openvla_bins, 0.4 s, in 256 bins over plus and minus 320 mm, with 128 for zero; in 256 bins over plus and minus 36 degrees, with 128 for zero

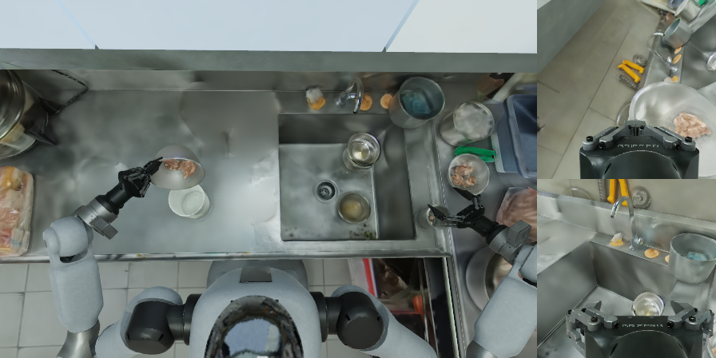R 537 52 968, -44 -55 71, 86 -49 15, 102. L -302 -54 872, 64 -68 37, 27 64 72, 2. Camera 1147, 3 -21 -98

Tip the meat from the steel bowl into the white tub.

128 128 128 128 128 128 255 129 137 127 158 122 128 0
